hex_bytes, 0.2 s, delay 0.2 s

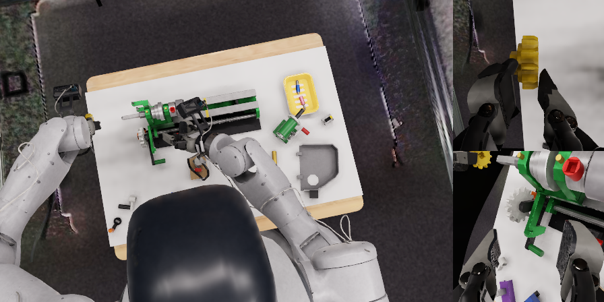R -147 1203 231, -76 54 35, 64 62 45, 58. L -396 1234 259, -10 95 30, 98 4 18, 17. Camera 1361, 0 99 15, 100 0 0

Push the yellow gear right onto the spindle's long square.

8008008008008008008567FC8D17C180E79E812FFF
